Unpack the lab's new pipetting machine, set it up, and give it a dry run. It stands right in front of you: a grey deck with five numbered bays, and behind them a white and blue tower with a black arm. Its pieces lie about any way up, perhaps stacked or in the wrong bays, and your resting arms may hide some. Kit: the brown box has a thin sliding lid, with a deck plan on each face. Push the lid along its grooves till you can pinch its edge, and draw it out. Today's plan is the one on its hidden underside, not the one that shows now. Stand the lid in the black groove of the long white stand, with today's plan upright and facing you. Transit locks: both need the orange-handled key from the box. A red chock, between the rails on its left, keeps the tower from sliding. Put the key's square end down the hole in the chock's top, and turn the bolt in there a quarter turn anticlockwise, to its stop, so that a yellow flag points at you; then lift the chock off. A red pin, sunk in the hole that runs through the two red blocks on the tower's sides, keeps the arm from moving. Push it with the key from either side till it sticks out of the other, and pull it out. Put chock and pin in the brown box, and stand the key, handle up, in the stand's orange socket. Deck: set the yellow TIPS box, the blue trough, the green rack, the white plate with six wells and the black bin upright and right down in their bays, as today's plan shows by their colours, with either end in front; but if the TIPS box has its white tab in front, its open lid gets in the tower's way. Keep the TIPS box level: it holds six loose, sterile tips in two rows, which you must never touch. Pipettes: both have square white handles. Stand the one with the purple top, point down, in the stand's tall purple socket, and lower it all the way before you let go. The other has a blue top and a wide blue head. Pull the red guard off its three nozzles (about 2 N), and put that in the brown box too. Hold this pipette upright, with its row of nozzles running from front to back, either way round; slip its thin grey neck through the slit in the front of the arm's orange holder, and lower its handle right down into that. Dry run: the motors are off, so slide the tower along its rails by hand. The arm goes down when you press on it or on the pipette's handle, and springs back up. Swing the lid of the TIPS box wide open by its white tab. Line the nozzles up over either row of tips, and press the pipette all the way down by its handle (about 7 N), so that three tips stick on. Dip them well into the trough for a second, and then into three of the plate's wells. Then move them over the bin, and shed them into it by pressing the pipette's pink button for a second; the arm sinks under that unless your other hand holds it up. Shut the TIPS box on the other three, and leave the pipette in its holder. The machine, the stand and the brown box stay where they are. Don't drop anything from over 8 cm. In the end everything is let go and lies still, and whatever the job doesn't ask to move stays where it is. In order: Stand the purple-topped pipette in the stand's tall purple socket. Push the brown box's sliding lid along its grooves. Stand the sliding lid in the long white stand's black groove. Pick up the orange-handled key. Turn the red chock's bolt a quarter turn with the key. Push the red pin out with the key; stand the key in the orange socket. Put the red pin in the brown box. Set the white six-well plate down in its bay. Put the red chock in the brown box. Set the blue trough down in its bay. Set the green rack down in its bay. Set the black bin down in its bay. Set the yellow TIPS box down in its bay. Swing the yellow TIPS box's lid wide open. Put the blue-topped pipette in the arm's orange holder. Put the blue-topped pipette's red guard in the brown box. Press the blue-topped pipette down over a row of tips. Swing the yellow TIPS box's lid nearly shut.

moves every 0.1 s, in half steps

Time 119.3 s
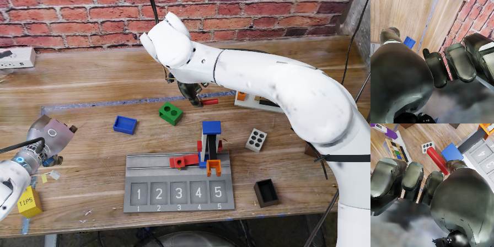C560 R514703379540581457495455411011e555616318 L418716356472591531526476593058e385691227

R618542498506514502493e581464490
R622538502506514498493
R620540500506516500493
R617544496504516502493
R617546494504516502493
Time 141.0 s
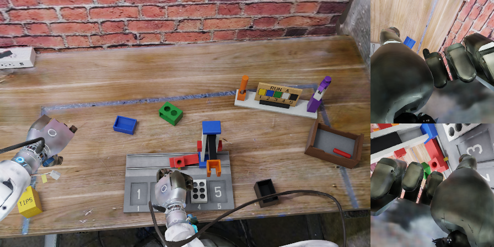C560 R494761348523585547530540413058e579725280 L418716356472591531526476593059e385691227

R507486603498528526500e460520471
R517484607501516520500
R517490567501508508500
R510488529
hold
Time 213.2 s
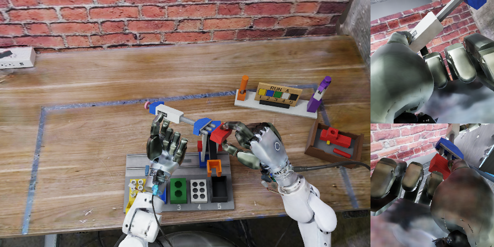C560 R523692351406500534483587454018e576733242 L487700371513415551554549568022e444733226

R513504489
R502506494
hold
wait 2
R537524509487508491490 L507502458502500504490
R577546517473514482490 L512504417505500510490
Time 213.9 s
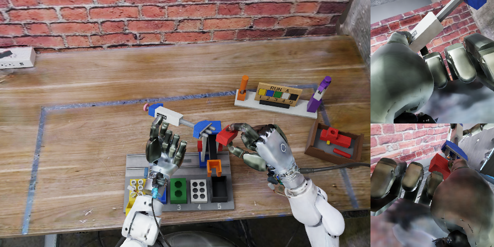C560 R529694351407506537485584449018e582732238 L487699366515414549552549570022e443733223

R599562521465518478490 L523510393507502515490
R597566519466518476490 L528514392507502519490
R595564517467518478490 L533516402514500529490
R595562517467518478490 L538520412519500537490
R597562519465518478490 L539522433521500540490
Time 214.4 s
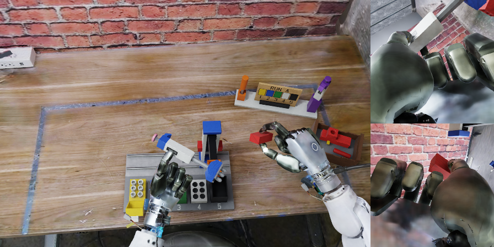C560 R553709357417534545489568428018e595725227 L494701343537415537538550578022e437727206

R597560519467518478490 L538526444519500541490
R597558519467518478490 L537522456521500542490
R597556519467518478490 L537520460521500542490
R597554521467518478490 L535520462521500544490
R597552521467518480490 L533518462523500544490
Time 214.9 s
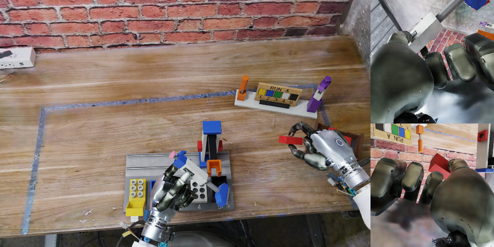C560 R577725362433562542487546412018e605718224 L503705332568430521518544588022e432725204

R597552521469518480490 L532518466523498542490
R597550523469518478490e545468517 L530518470523498542490
R597552525467518478490e546468527 L530518470521498542490
R597552523467518478490 L528516472521498544490
R595552525467518480490 L528512476523498542490
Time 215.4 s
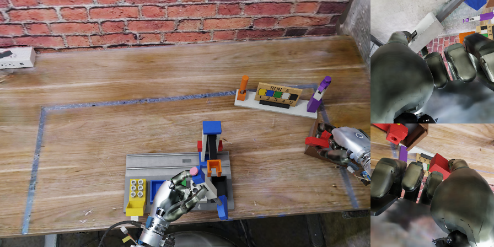C560 R601739367453583530478522405018e615712230 L512709324590459510502528596022e426723205

R594550527469516480490 L527510482523500542490
R592548528469516480490 L526510498523500542490
R594550529467518480490 L525506512525498544490
R592550528467518480490 L523504550525498542490
R592548528469516480490 L518502581525498540490
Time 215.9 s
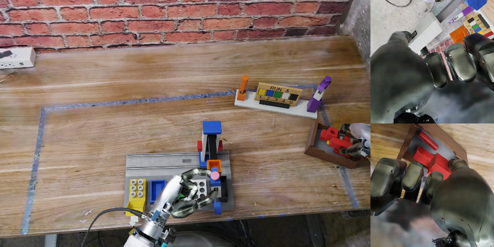C560 R625753372472595510465499406018e623705243 L519714328600495506495507600022e422724211

R555526520483510487490 L510496563516498523490
R519502513494504496490 L502490526508500507490
R500498504 L504498502
hold
hold
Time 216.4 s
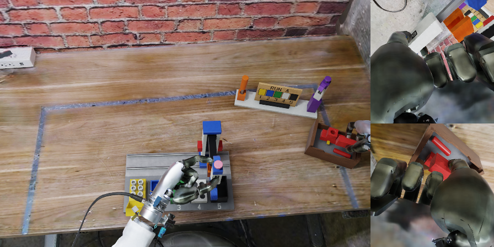C560 R629755374476597506463496407018e624702249 L520713333600501506494501600022e422726218

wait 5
R498514498
R498528498502498500490
R496544496
R496554494
R496554494
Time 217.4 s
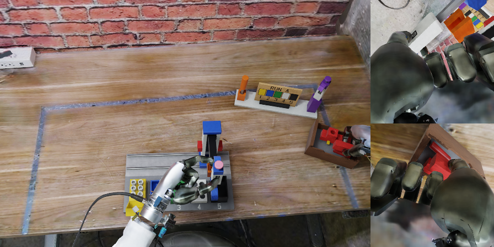C560 R629763374476597506463497407017e623704248 L520713333600501506494501600022e422726218

R498550496
R498530500
R498512500
hold
hold
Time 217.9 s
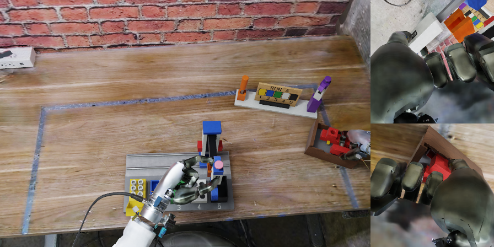C560 R629768374475597506463496407017e622705249 L520713333600501506494501600021e422726218

R500500502500500500520
R500500502500500500520
R500500500500500500513
hold
hold
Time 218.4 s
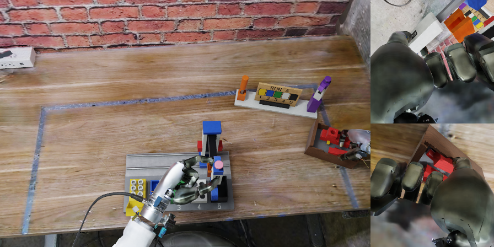C560 R629768374475597506463496407033e622705249 L520713333600501506494501600021e422726218

hold
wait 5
R500472500
R500444500
R502426504
R504424504
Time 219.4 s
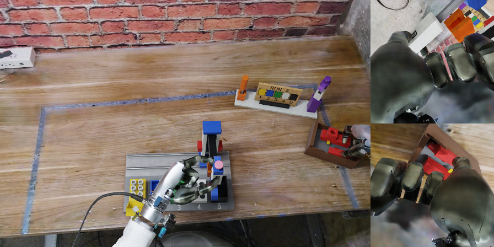C560 R629758374475597505463496407033e623704248 L520713333600501506494501600021e422726218

R504454504
R504480504
hold
hold
L500500506
L501500512
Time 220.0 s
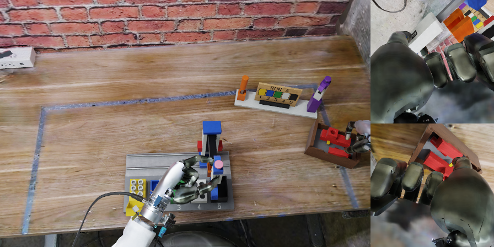C560 R629754374475597506463496407033e624702248 L520713334600501506494501600021e422727219

L501498510
L501498512
L501500514
L499500514
L499500514
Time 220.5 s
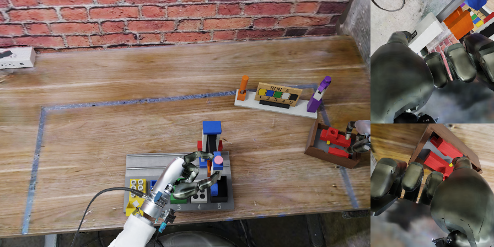C560 R629754374475597506463496407033e624702249 L520713337600501506494501600021e423727221

L501500516
L501500514
L501500514
L501500514
L499500514
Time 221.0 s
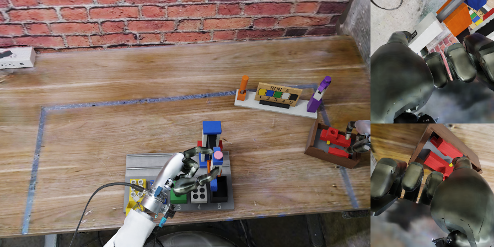C560 R629754374475597506463496407033e624702249 L520713340600501506494501600021e423728224

L499498514
L501500516
L501500514
L501500514
L501500514
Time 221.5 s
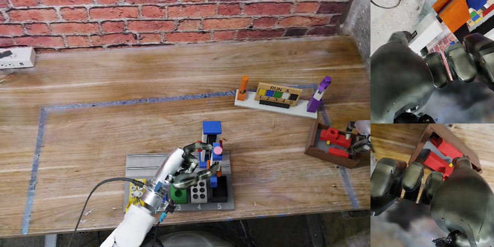C560 R629754374475597506463496407033e624702249 L520713343600501506494501600021e424729226

L499500514
L499500508
hold
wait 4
L500502500
L502506500
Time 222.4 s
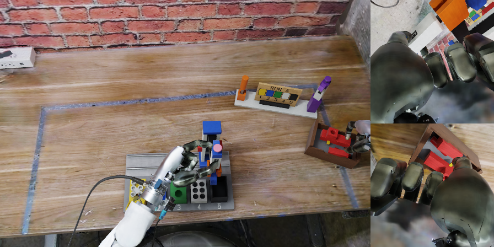C560 R629754374475597506463496407033e624702249 L520713345600501506494501600021e424729228

L502510500
L500514500
L500510500
L500510500
L500512500
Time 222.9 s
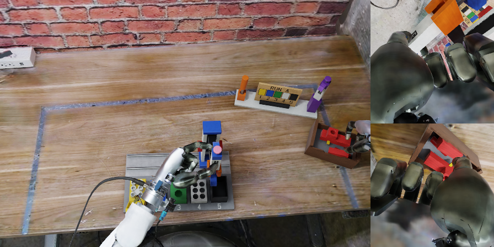C560 R629754374475597506463496407033e624702249 L520716345600501505495501600021e425729228

L500510500
L500514500
L500516500
L500516500
L500514500
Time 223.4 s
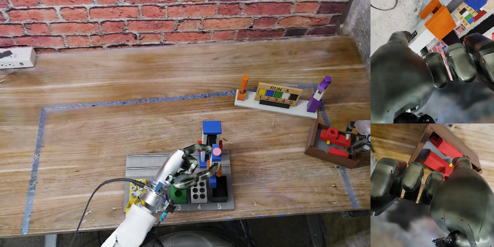C560 R629754374475597506463496407033e624702249 L520719345600501506494501600021e425729228

L500512500
L502510500
L502510500
L500510500
L500510500
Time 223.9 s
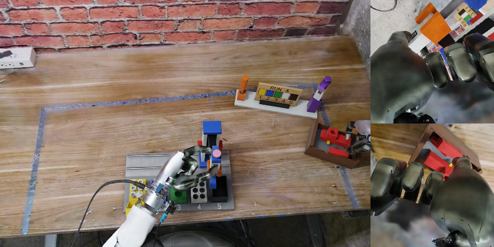C560 R629754374475597506463496407033e624702249 L520721345600501506494501600021e425730228

L500506500
hold
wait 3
L468502500
L438502500
L416504500
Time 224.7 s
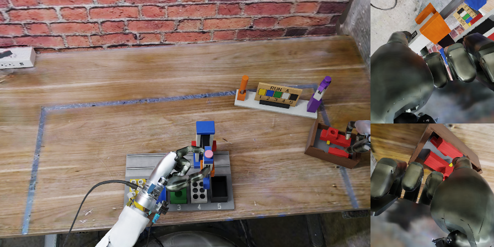C560 R629754374475597506463496407033e624702249 L515721344600500505495501600021e423729228

L416504500
L416504500
L416504498502500500490
L414504498
L416504500
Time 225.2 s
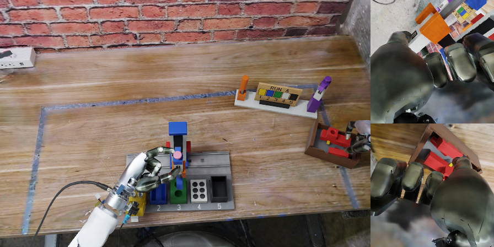C560 R629754374475597506463496407033e624702249 L493721344600499505495501600021e413723225

L416504500
L416504500
L416504500
L416502500
L416502500
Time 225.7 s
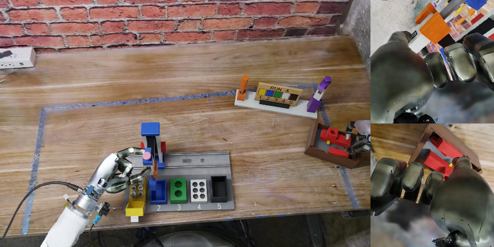C560 R629754374475597506463496407033e624702249 L474721344600499504496501600021e406718224

L416502500
L448502500
L480502501
L496522500
L496544502
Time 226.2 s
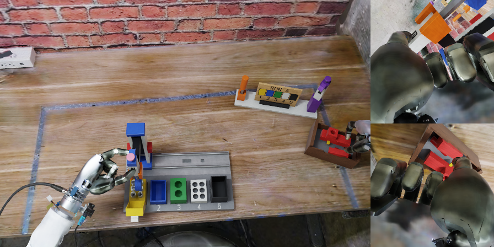C560 R629754374475597506463496407033e624702249 L465723343600500505495500600021e404716224

L498538502
L500516502
hold
hold
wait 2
L502502500498498500490
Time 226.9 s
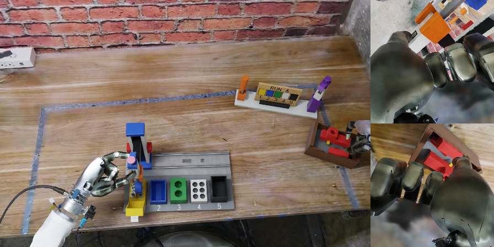C560 R629754374475597506463496407033e624702249 L465727344600500505495501600021e406718225

L500506500498498502490
L500514500
L498518500
L498524500
L500524500
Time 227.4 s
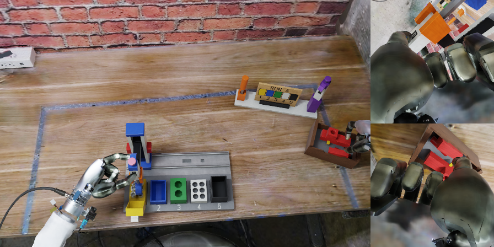C560 R629754374475597506463496407033e624702249 L465730344600501506494501600021e407719225

L500524500
L500522500
L500520500
L500520500
L500516500
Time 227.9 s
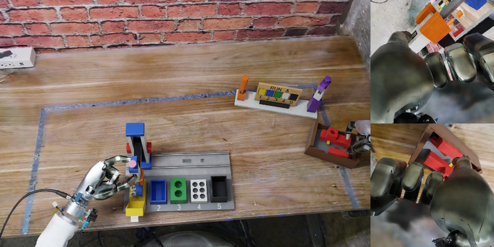C560 R629754374475597506463496407033e624702249 L465734344600501506494500600021e408720227

L502520500
L502520500
L500518500
L500518500
L500518500
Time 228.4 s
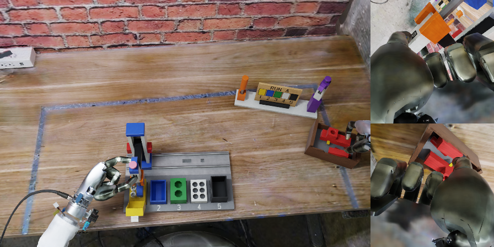C560 R629754374475597506463496407033e624702249 L465735344600500506494499600021e409721228

L500518500
L500518500
L500518500
L500518500
L500518500
L500518500
L500502500
L500488500
L500472498
L498458498
